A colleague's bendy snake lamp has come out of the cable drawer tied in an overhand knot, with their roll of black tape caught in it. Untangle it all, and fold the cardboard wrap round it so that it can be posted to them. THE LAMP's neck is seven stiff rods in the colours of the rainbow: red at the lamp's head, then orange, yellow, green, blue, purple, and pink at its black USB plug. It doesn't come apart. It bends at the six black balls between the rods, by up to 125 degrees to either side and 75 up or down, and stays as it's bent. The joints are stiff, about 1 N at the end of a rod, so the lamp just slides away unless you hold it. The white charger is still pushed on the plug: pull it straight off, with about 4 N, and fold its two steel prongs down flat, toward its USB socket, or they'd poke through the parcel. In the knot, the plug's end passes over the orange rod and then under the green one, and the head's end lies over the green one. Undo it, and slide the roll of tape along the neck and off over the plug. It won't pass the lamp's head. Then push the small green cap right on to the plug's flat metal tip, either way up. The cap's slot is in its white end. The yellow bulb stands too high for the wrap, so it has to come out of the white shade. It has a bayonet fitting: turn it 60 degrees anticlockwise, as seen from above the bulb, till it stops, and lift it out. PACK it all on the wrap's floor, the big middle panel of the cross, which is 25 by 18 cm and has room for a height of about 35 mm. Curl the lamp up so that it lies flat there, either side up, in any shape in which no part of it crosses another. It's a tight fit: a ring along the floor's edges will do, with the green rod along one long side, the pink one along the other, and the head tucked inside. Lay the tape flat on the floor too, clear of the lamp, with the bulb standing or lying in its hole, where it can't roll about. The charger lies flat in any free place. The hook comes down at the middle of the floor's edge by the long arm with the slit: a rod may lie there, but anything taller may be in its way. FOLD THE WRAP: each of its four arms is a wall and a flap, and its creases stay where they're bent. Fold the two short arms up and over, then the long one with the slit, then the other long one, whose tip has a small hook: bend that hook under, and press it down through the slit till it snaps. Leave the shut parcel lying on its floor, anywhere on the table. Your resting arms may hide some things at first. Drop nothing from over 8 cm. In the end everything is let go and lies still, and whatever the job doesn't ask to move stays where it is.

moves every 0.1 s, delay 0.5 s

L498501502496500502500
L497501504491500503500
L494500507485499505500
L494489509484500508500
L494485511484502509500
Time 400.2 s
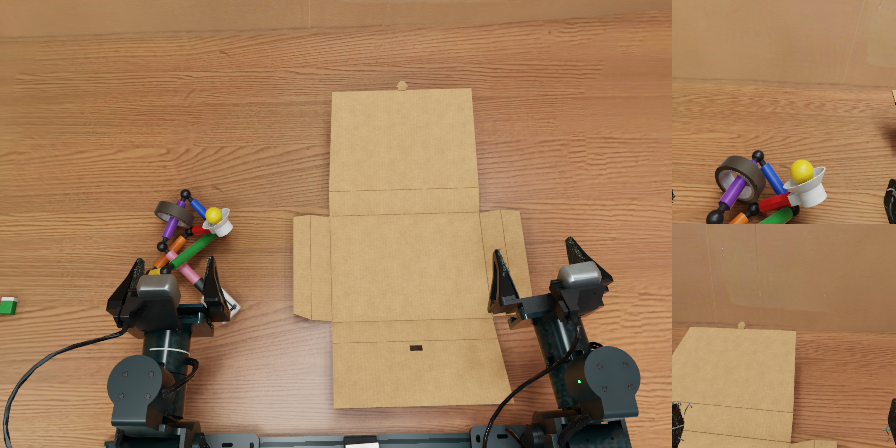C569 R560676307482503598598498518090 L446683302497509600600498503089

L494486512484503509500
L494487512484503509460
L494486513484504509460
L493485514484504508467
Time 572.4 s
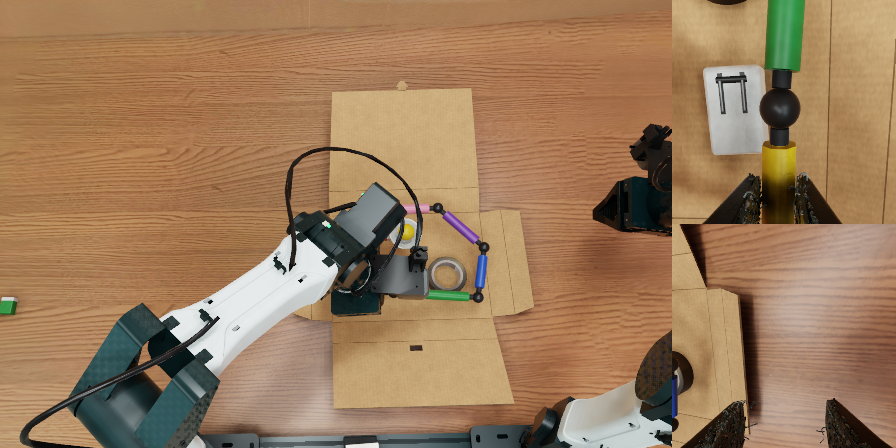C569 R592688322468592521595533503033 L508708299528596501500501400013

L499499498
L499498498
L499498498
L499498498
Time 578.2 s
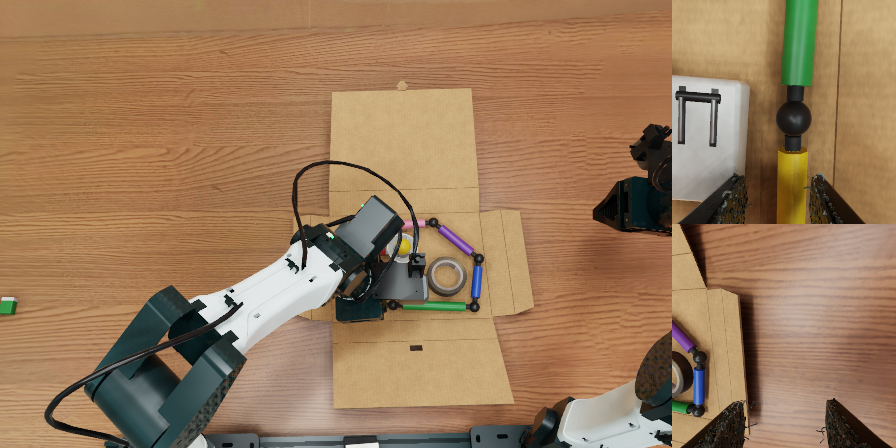C569 R592688322468592521595532503033 L510717298531595499502498400025

L467489500502491501500
L457491499502488502500
L454492500503487503500
L453494499502486504500
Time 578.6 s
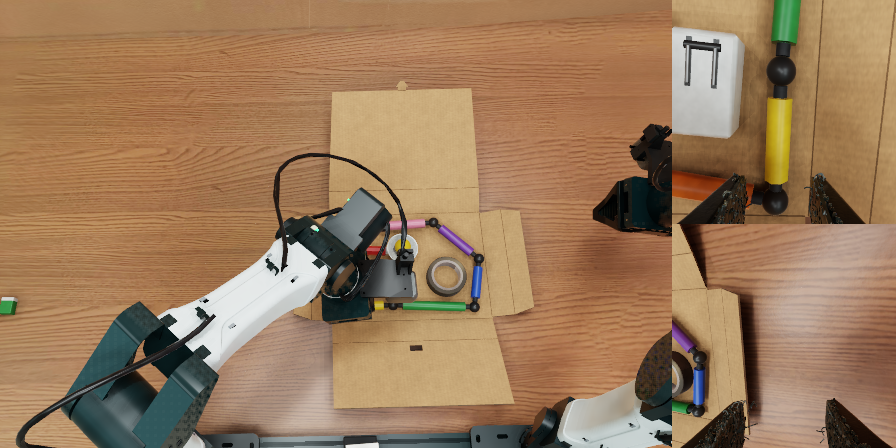C569 R592688322468592521595532503033 L504710297529596497505495400025

L452495499502486505500
L465496499502490504500
L465496498502490504513
L461497497501489505513
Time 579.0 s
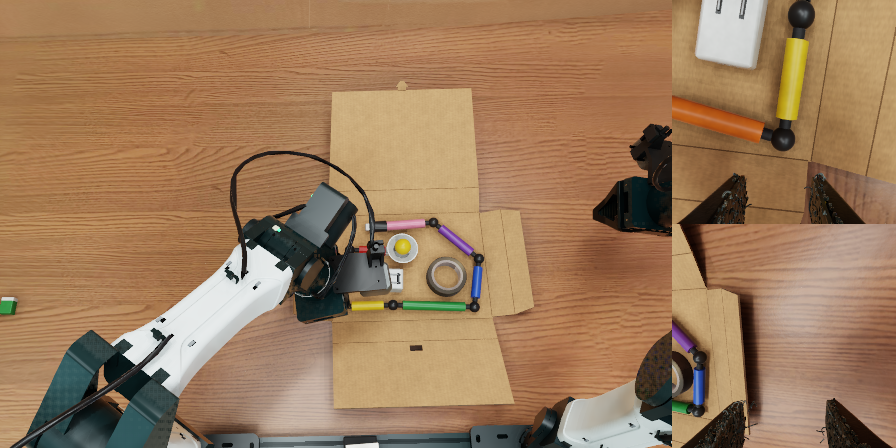C569 R592688322468592521595532503033 L494707297529596501516496401025

L453497497500487506506
L465497498501491505500
L465498497501491505500
L460498496500490505500
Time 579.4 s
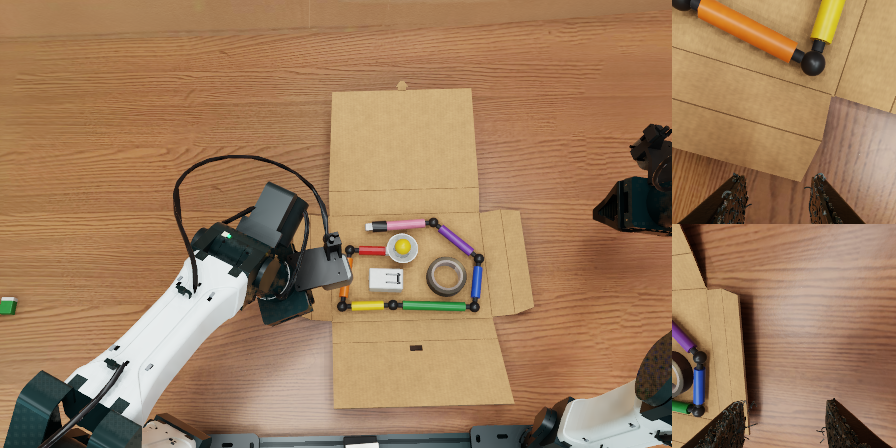C569 R592688322468592521595532503033 L481705296527596506530497405029

L453498495500487506500
L465498496500492505500
R497499501501499501500 L466498495500492505500
R495499501502497502500 L461498495499491505500
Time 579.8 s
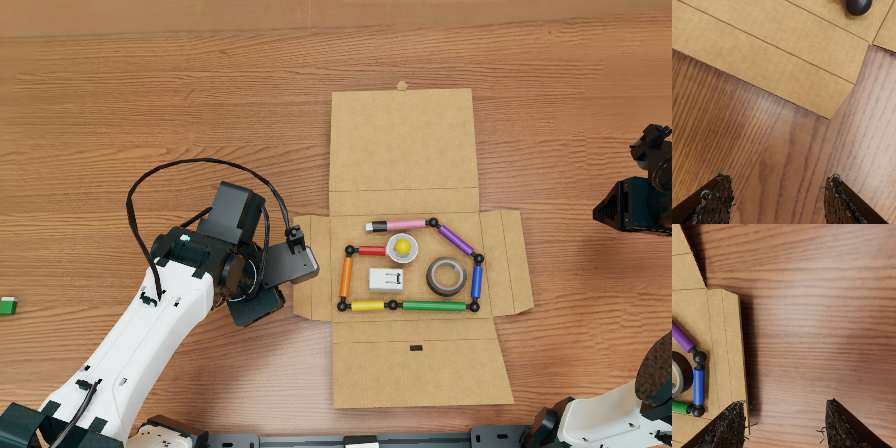C569 R592688322468592521595532503033 L470704296523597508543497410038

R493498502503496502500 L454498495499488505500
R494498502502496502500 L467498495500492505500
R493500501503496501500 L467497496500493505500
R491501500504495501500 L463496495499491505500
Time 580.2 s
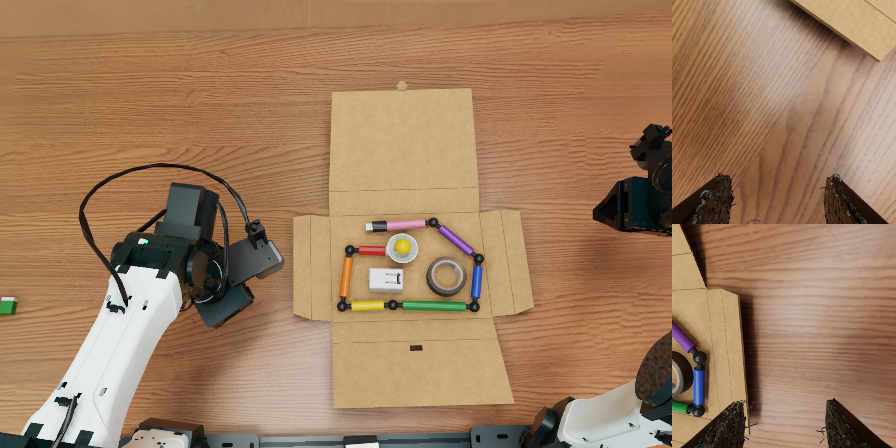C569 R592688322468592521595532503033 L458703295520597510555498417038

R489502499505493500500 L455496496498488505500
R490501500504494500500 L467495498499493505500
R486504499506492500500 L466494501499493505500
R482507497508490500500 L462493501499491505500
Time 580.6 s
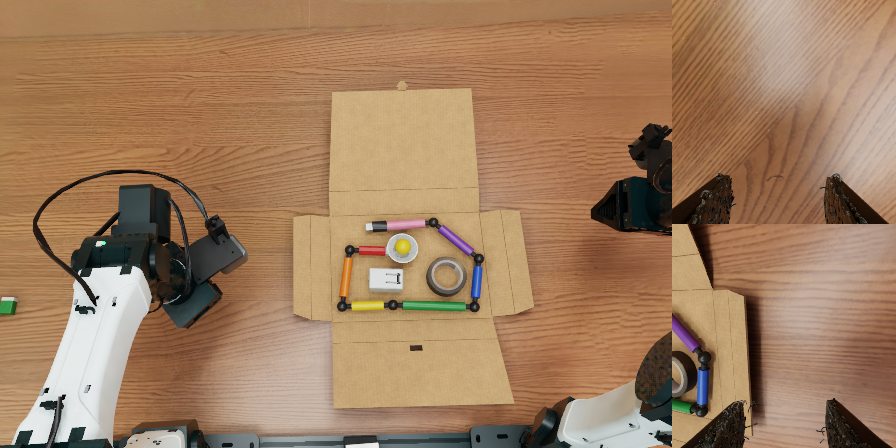C569 R591688322466591522594534505033 L447703295516598511566498425038

R478508494509487501500 L454493501498488505500
R482504496507489501500 L466494500498492505500
R483505497508489501494 L466494500498493505500
R482507497510489500494 L461493500498491504500
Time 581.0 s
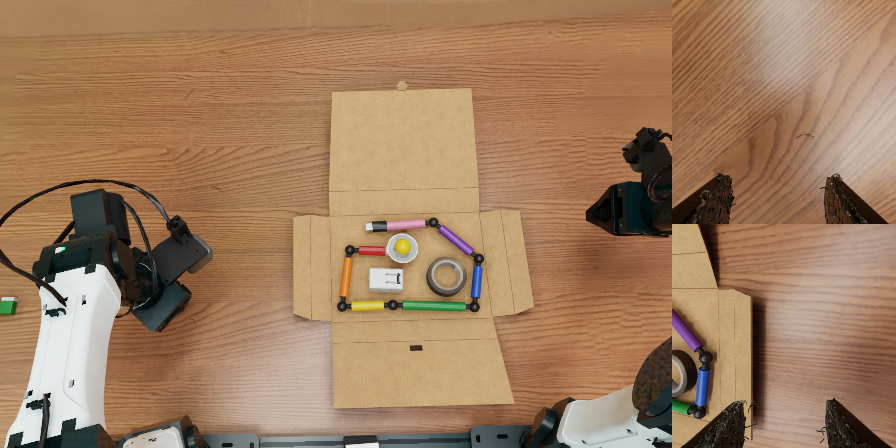C569 R590689322465590525594533510033 L436703292513599511575497434038

R479509494510487500500 L453493500497488505500
R482506495507490501500 L465494499497492504500
R483506496508490501500 L466494499497492504500
R482508497509489500500 L462494499497490504500
